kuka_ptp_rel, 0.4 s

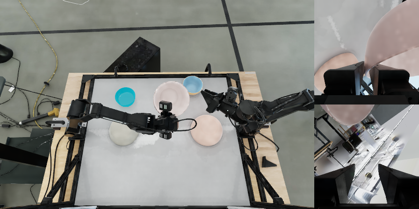R joints 15 42 36 0 58 48, 86 -190 312, 70 71 -8, -50 56 66, 37. L joints -5 118 83 -14 -36 24, 52 -62 127, 54 -60 -60, 74 -1 68, 7. Camera -297 5 1016, 42 1 -91, -1 -100 -2

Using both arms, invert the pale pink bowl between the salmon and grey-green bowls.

R: PTP_REL {A1 -0.25, A2 4.68, A3 3.22, A4 -2.52, A5 -1.68, A6 19.57}
R: GRIP(38.4)
L: PTP_REL {A1 0.56, A2 -0.32, A3 -2.81, A4 5.96, A5 -1.27, A6 18.79}
L: GRIP(0.0)
